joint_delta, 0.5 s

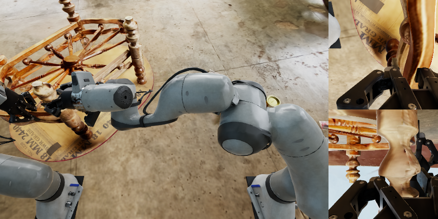R joints 62 48 9 -68 -53 188 46, 263 425 365, 21 92 -34, -97 23 1, 52. L joints -10 -63 32 -165 15 105 92, 246 525 264, 3 -24 -97, 100 2 2, 24. Camera -108 -8 906, 51 1 -86, 1 -100 -1

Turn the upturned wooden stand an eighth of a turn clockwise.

R514547513602519457480459 L491503537535526482528476
